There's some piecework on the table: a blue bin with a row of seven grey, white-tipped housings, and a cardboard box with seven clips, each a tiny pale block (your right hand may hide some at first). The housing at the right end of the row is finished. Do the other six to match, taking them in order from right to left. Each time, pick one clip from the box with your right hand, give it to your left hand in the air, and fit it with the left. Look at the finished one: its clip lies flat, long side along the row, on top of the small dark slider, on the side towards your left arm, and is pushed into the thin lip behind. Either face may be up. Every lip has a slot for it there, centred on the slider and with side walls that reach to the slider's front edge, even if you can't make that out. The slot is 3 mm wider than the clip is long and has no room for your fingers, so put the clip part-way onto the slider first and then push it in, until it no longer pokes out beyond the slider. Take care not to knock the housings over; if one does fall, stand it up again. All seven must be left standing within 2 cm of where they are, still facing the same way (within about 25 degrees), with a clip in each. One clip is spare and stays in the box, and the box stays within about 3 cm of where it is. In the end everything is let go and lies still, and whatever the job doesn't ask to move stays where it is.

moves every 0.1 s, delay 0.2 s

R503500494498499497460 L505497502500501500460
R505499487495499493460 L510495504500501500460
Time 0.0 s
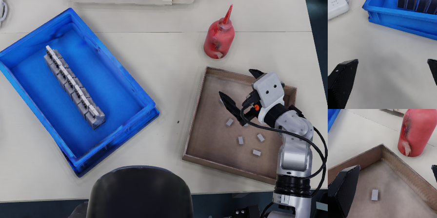C570 R554697339445535576579494561082e571685259 L419691311538559571585508448082e426670240

R508499481491498487460 L517491507500503499462
R508498480489497483472 L522489509501504498481
R508499478487495482484 L525487510501507497493
R508500477486495482495 L526487509501508497500
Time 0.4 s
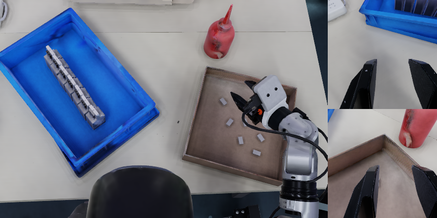C570 R556697334448546572577490563031e574682257 L422690312539559570584508447034e426670241

R509501477486495482500 L526488509500510496500
R509502477485495482500 L527490509500511495500
R510502477485495482500 L526491509500512495500
R511501477485495482500 L525493508500511495500
